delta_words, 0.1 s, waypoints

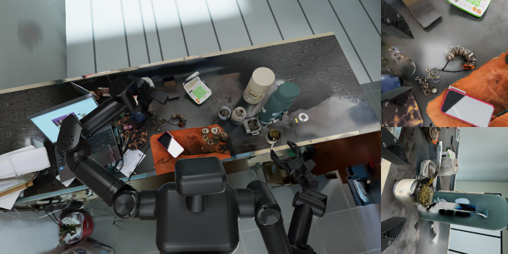R 454 1134 288, -41 26 87, 90 -1 43, 95. L -196 1076 473, 15 99 -2, -41 5 -91, 90. Camera 1186, -1 95 32, 100 1 0

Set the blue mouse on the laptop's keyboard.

R down 1 ccw 1 close 1 L left 102 down 51 near 13 tipnear 1 ccw 4 tipleft 4 open 1
